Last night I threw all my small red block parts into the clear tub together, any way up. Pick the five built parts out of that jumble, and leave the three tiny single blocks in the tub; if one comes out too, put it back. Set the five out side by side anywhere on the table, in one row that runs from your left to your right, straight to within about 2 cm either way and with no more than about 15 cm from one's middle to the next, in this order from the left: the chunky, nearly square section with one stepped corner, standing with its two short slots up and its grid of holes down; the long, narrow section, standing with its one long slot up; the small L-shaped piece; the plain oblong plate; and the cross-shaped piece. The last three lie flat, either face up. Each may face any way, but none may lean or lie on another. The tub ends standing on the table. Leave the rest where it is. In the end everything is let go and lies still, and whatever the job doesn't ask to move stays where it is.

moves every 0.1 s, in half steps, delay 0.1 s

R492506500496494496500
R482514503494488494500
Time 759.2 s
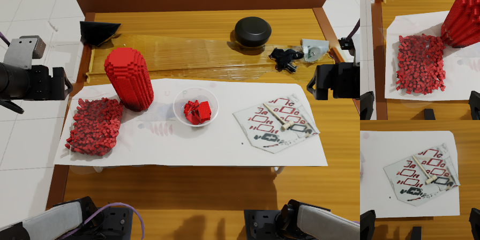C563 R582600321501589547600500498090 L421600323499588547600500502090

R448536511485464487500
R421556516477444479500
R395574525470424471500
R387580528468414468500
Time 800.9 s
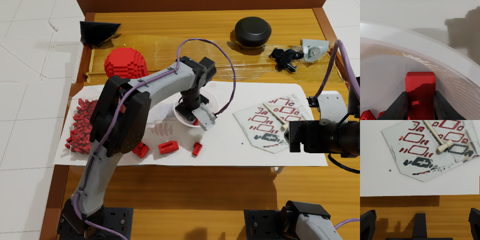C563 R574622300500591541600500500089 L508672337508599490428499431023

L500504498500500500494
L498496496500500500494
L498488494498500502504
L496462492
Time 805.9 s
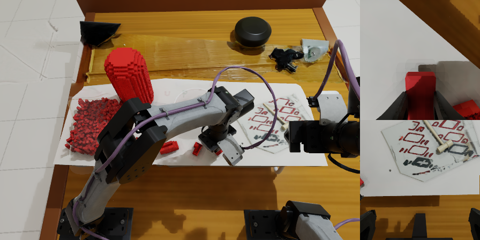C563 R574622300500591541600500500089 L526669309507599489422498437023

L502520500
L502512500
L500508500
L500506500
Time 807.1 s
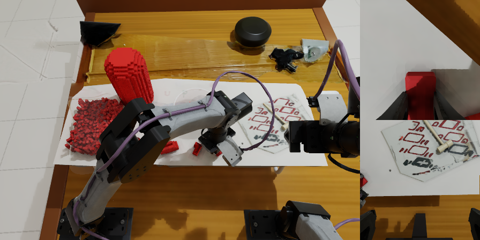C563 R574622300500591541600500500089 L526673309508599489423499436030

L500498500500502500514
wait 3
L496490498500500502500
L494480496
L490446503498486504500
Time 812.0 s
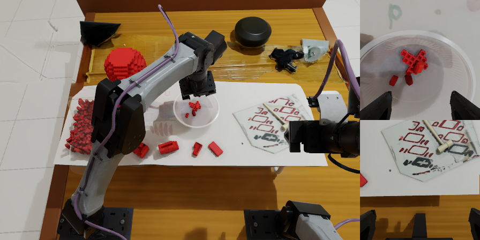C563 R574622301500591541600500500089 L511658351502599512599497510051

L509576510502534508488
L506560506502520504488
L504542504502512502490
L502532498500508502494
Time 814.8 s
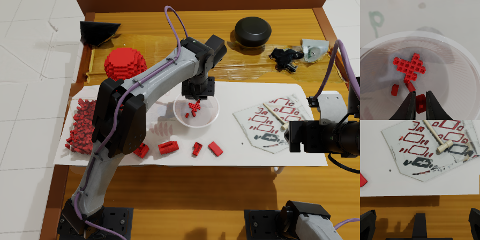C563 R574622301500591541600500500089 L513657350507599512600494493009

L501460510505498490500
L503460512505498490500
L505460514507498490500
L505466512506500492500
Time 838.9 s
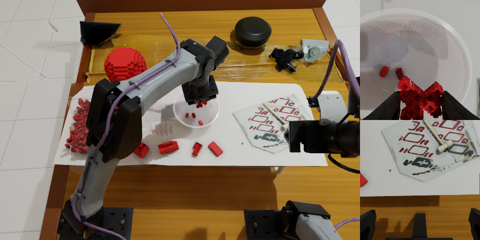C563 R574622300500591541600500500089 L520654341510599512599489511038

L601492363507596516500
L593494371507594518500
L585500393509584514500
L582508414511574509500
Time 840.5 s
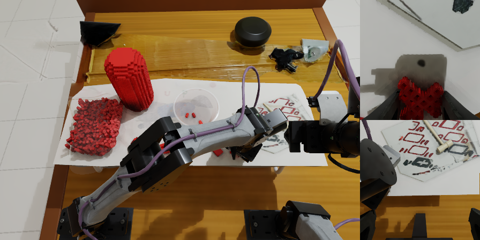C563 R574622300500591541600500500089 L546673308507599510581500441038

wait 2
L500502502502502500521
L500502502502502500521
L498502502500502502514
L494502500
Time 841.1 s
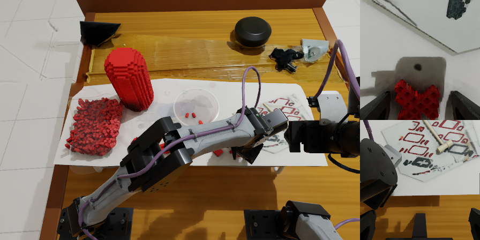C563 R574622300500591541600500500089 L547673308509599511580499440058

L494502500
L494502500
L494490500
L494478500
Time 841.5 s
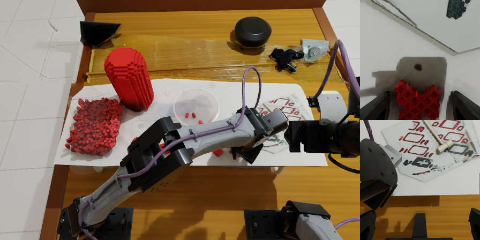C563 R574622300500591541600500500089 L546673308509599511580500439058

L484436501502496498500
L476394503504492492500
L438362505507486484500
L404336507511478477500
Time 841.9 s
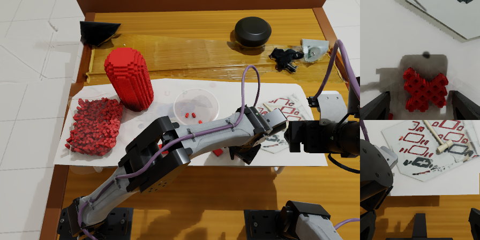C563 R574622300500591541600500500089 L541668307506599510580502440058

L370352507513472477500
L366382509515470475500
L360416503515470479508
L358432499513470483508
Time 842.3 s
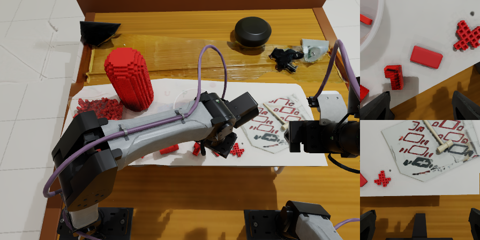C563 R574622300500591541600500500089 L515650306509598515587499452062

L360430499515472485508
L360426501517472485500
L356428500517472487506
L349434494515474489500
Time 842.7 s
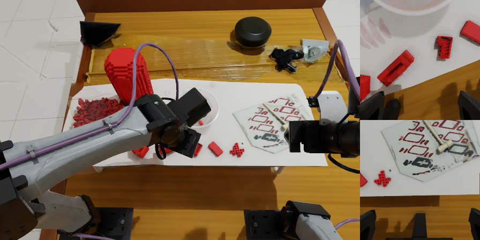C563 R574622300500591541600500500089 L493643305511597522593498464070

L345438490514476493506
L343442486514480497500
L347444484514482501506
L347448480512484503505
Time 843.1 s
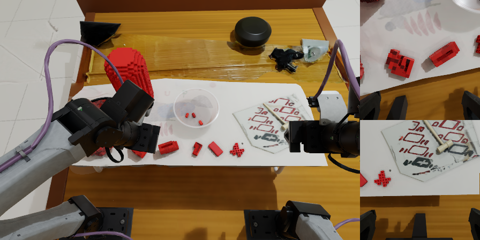C563 R574622300500591541600500500089 L464632305509594532598497482078

L355452478510486503506
L363454475508490504500
L391462478506496502506
L415462482508500502505
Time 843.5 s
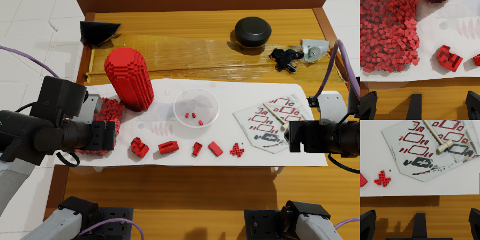C563 R574622300500591541600500500089 L437627303498593537600502500086

L454464492510506497500
L476462499512508497500
L498468504512510495500
L508472506512510495500
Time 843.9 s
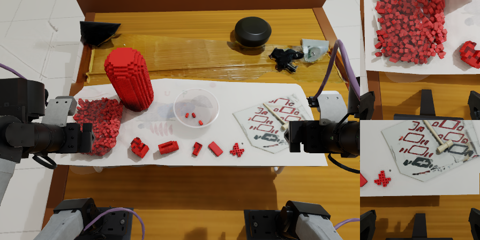C563 R574622300500591541600500500089 L429625301496593536600503502088

L510476507512506495500
L510476507512504495500
L510476507514504495500
L511476509514504495500
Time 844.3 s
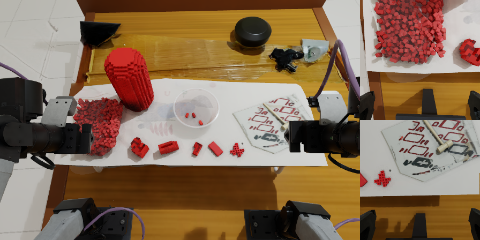C563 R574622300500591541600500500089 L429625301497593536600503500088

L508478508512502495500
L504482508510502495500
L502492506
L500496504
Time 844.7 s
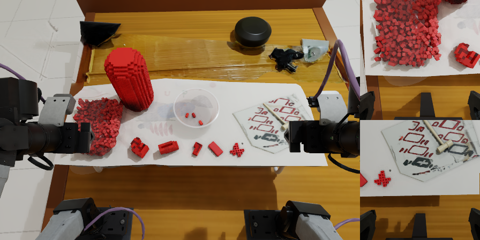C563 R574622300500591541600500500089 L430622301500592540600501499088

L500498504
hold
hold
hold
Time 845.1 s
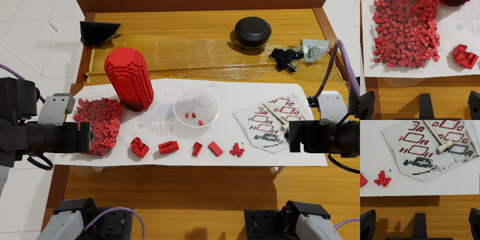C563 R574622300500591541600500500089 L430622302500591541600501498088

hold
hold
hold
hold
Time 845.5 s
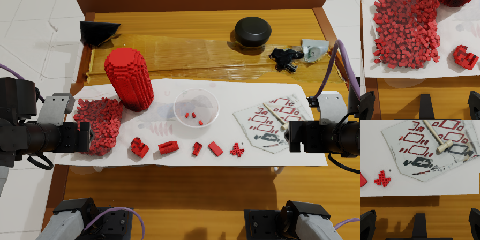C563 R574622300500591541600500500089 L430621302500591541600501499088

hold
hold
hold
hold
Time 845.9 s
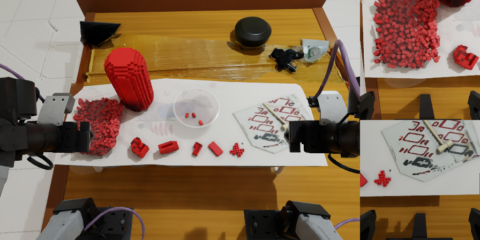C563 R574622300500591541600500500089 L430621302500591541600501499088

hold
hold
hold
hold
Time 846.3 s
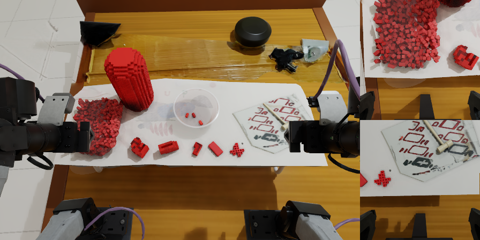C563 R574622300500591541600500500089 L430621302500591541600501499088

done
